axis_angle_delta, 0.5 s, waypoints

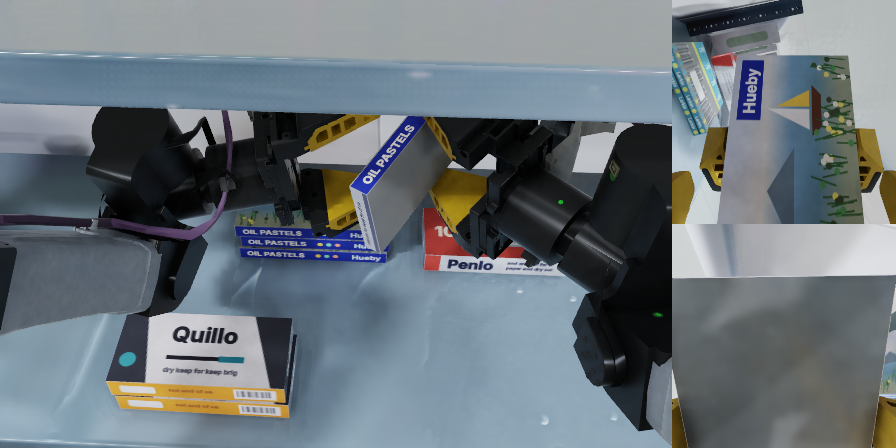R 333 -70 199, 71 71 3, 20 -16 -97, 84. L 333 -17 189, 15 -98 16, -20 13 97, 92. Camera -112 -11 558, 70 4 -72, 5 -100 0

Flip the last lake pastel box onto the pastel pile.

right position: 0.0 0.0 0.1; rotation: 0.94 -0.03 -0.35 0.2; gripper: 4.4
left position: -0.1 -0.4 0.8; rotation: -0.35 -0.66 -0.66 1.5; gripper: 9.3
